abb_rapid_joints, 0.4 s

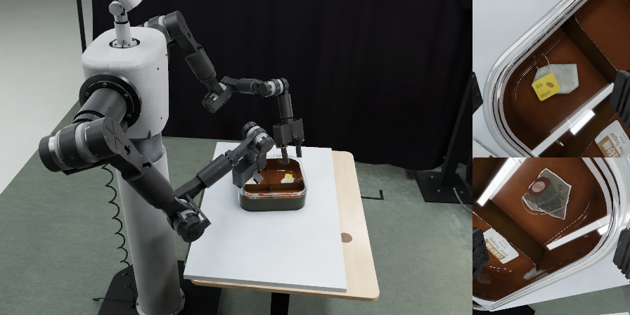R joints -69 109 56 -87 9 107 77, 376 60 98, -2 25 -97, -59 -79 -19, 80. L joints -111 -72 134 -109 -34 86 -17, 532 244 105, 20 -37 -91, -58 -79 19, 80. Camera 475 -1313 1159, -9 82 -56, 99 11 0
T_ROB_R: MoveAbsJ [-68.9,108.6,56.2,-87.1,9.5,106.7,77.1], vmax, fine, tool0;
T_ROB_R: g_MoveTo 80.0;
T_ROB_L: MoveAbsJ [-111.4,-71.8,133.8,-108.7,-34.2,85.8,-16.6], vmax, fine, tool0;
T_ROB_L: g_MoveTo 80.0;

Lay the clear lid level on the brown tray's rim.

T_ROB_R: MoveAbsJ [-67.2,107.4,54.2,-85.8,12.5,105.6,79.7], vmax, fine, tool0;
T_ROB_L: MoveAbsJ [-110.8,-71.6,133.8,-108.8,-34.0,85.5,-16.6], vmax, fine, tool0;
T_ROB_L: g_MoveTo 79.4;
